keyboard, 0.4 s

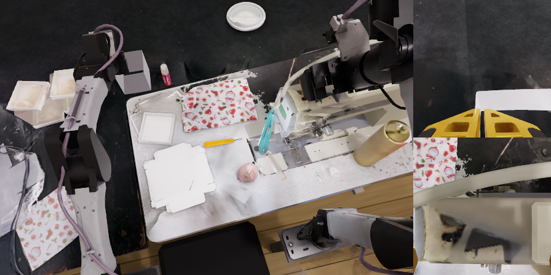R 235 479 342, -12 88 46, 97 0 26, 94. L -343 709 612, -13 64 76, 99 1 17, 2. Camera 780, -5 91 41, 100 5 0

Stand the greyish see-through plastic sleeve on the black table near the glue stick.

L> a2 f2 z31
